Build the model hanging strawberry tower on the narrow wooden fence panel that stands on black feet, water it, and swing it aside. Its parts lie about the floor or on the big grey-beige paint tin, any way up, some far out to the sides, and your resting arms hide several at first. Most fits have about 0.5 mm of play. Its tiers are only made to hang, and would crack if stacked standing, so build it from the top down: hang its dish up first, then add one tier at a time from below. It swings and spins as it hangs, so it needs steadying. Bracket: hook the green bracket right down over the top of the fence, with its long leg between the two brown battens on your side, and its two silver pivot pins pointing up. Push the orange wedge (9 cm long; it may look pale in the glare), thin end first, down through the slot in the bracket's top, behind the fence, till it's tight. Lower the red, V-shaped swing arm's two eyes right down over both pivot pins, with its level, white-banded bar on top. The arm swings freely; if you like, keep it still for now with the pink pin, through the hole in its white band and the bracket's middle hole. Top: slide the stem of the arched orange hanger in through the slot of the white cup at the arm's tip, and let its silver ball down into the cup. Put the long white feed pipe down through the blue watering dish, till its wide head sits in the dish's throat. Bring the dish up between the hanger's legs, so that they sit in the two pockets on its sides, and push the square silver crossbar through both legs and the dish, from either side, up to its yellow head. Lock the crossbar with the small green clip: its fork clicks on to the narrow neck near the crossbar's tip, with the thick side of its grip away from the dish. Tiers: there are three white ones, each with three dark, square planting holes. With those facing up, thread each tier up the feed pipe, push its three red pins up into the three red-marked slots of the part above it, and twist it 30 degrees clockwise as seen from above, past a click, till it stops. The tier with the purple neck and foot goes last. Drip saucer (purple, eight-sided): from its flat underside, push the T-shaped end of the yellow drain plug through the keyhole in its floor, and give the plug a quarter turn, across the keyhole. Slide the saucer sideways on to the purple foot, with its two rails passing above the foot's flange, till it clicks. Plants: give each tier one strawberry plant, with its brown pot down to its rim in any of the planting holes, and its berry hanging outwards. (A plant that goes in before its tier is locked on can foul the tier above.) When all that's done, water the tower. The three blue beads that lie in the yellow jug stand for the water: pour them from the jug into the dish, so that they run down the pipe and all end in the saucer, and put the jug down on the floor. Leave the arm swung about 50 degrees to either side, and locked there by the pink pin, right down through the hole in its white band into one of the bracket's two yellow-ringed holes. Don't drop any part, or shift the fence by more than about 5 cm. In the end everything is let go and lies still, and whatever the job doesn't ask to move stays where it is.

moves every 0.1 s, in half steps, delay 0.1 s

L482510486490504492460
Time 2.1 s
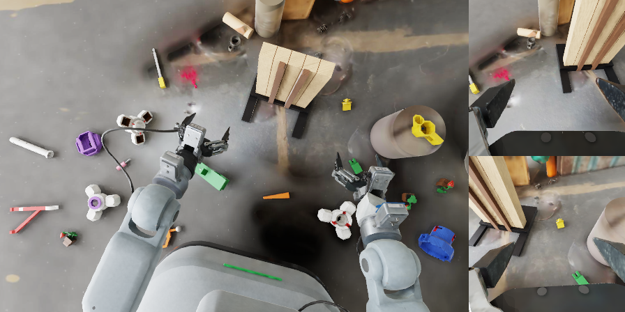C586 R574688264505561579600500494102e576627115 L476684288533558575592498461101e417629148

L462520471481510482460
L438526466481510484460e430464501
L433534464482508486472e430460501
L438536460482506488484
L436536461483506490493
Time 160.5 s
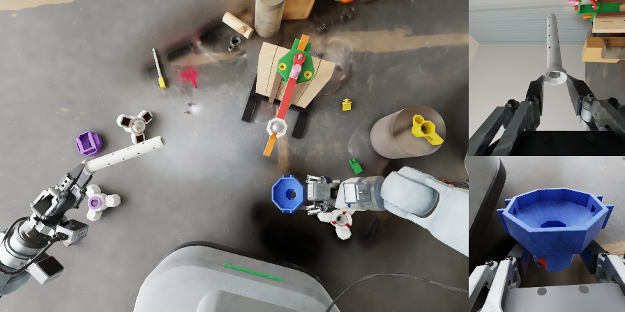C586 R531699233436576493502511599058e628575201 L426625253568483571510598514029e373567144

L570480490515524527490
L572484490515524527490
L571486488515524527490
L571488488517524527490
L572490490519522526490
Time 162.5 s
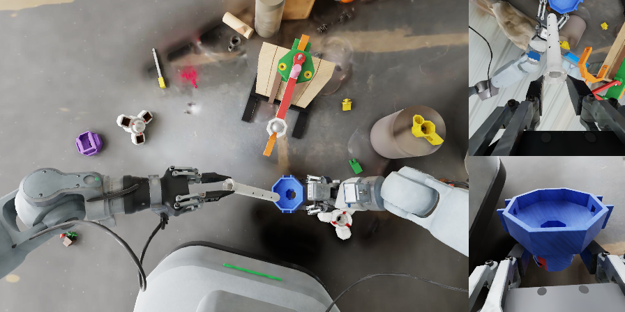C586 R531699233436576493502511599058e628575201 L492635243592538507474547584029e362562186

L530518488512512507490
L530528494517512510490
L532528490515514511490
L518516491508508506490
L514516490505508505490
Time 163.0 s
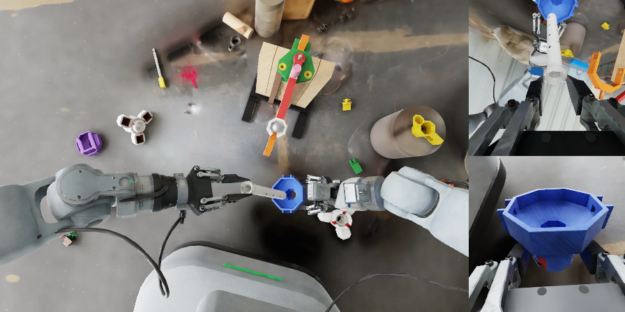C586 R531699233436576493502511599058e628575201 L501642241588547502481531593029e365557208

L513518493507508504490
L511518495508508506490
L508518498507504504490
L508516498507504504490
L507516496505504505490
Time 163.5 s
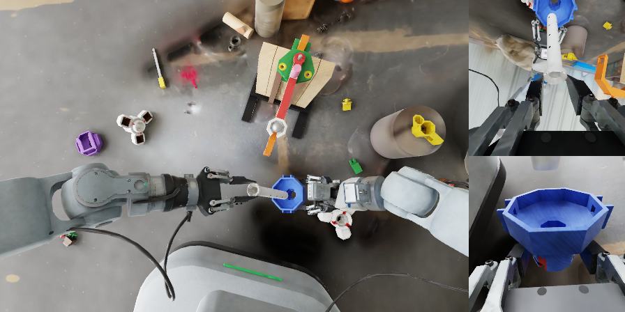C586 R531699233436576493502511599058e628575201 L505645240587550501485524596029e368556217

L508514498505504505490
L508512498505504503490
L504506499
hold
hold
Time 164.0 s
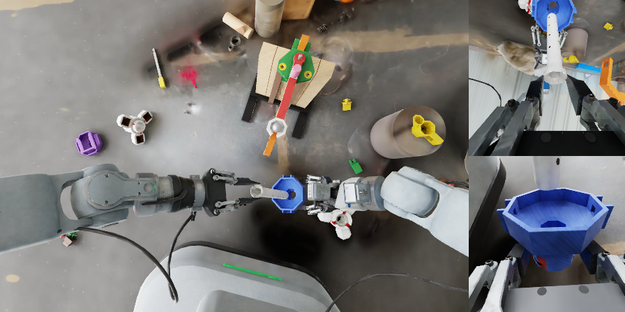C586 R531699233436576493502511599058e628575201 L506648239585552500488520597029e371555224

hold
L507518504
L514528507498502500490
L513532503
L505520505
L504516501
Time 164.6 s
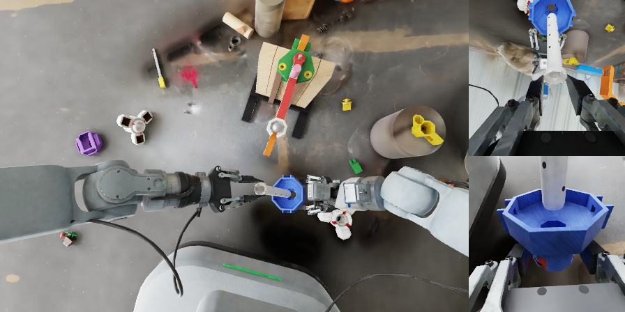C586 R531699233436576493502511599058e628575201 L509652240585552499489521597029e375555231

L508514500
L508516498
L508516498
L506514499
L506514499
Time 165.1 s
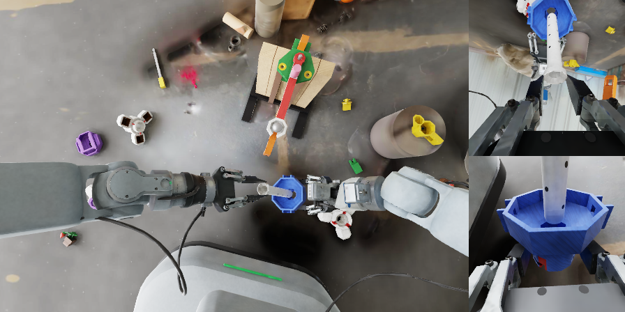C586 R531699233436576493502511599058e628575201 L510656240585552499489521597029e378556236

L506514499
L504508499
hold
hold
hold
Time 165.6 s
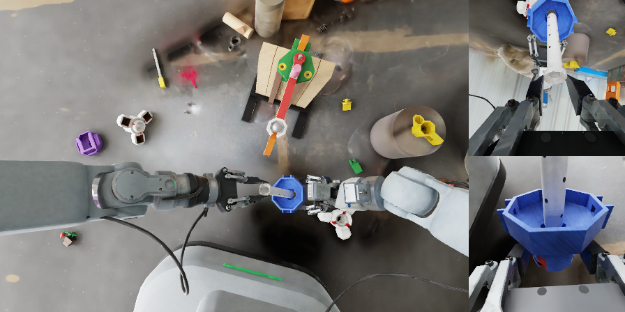C586 R531699233436576493502511599058e628575201 L511657240585552499489521597029e380557239

L504510499
L507518496
L509524496
L512524497
L508514498e523498527
L506512499e525494527
